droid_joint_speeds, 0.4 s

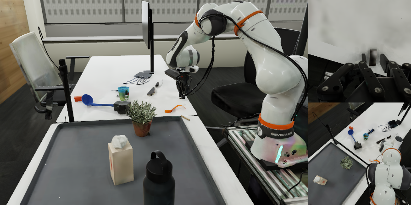R joints -57 45 -17 -96 19 138 78, 203 -647 8, 0 0 -100, 31 -95 0, 34. Camera 550 759 593, -11 -91 -40, -99 12 0

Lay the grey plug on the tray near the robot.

[0.00, 0.00, 0.00, 0.00, 0.00, 0.00, 0.00, 0.62]
